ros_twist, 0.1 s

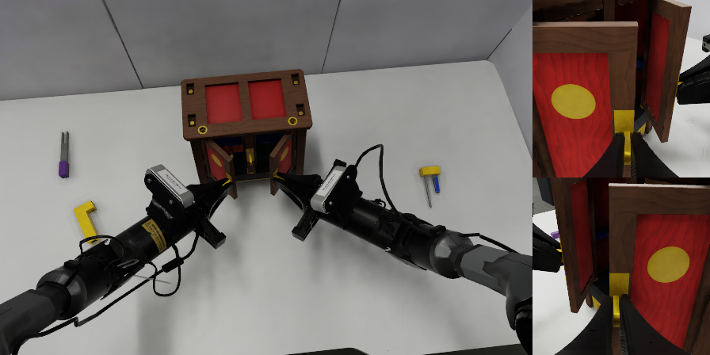R 392 -46 145, 58 78 -23, 80 -60 -4, 4. L 390 52 148, 59 -74 -32, -77 -63 4, 4. Camera 156 6 760, 37 -4 -93, -9 -100 1

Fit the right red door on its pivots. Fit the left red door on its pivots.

right_twist: {linear: {x: 0.000, y: 0.000, z: 0.000}, angular: {x: 0.00, y: 0.00, z: 0.00}}
right_gripper: {position: 0.000}
left_twist: {linear: {x: 0.000, y: 0.000, z: 0.000}, angular: {x: 0.00, y: 0.00, z: 0.00}}
left_gripper: {position: 0.000}
